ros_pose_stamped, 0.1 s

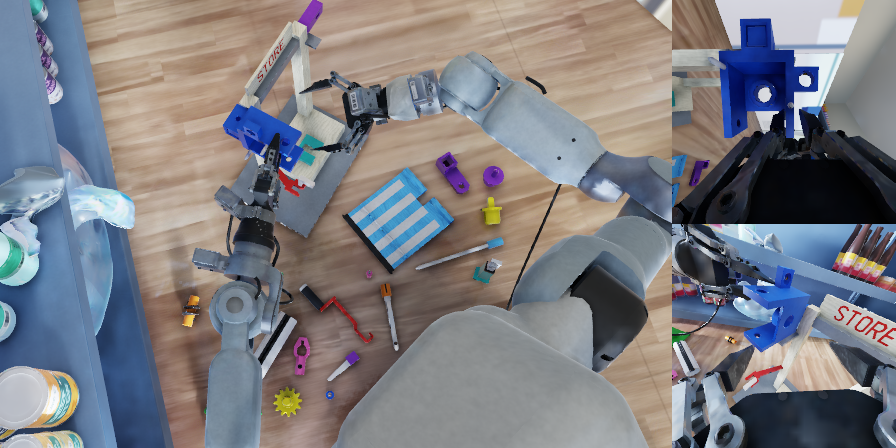R 501 -277 357, 62 71 -32, 78 -54 30, 101. L 494 -204 402, 55 -84 0, 1 1 100, 21. Camera 116 44 1433, 19 -20 -96, -72 -69 0
right_pose: {position: {x: 0.5014, y: -0.2766, z: 0.3567}, orientation: {x: -0.675, y: -0.452, z: -0.562, w: 0.153}}
right_gripper: {position: 0.1014}
left_pose: {position: {x: 0.4938, y: -0.2039, z: 0.4018}, orientation: {x: 0.676, y: 0.205, z: 0.200, w: 0.679}}
left_gripper: {position: 0.0207}

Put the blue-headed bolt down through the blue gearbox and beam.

right_pose: {position: {x: 0.5015, y: -0.2768, z: 0.3566}, orientation: {x: -0.675, y: -0.452, z: -0.562, w: 0.153}}
left_pose: {position: {x: 0.4923, y: -0.2024, z: 0.4001}, orientation: {x: 0.678, y: 0.206, z: 0.198, w: 0.677}}
left_gripper: {position: 0.0223}
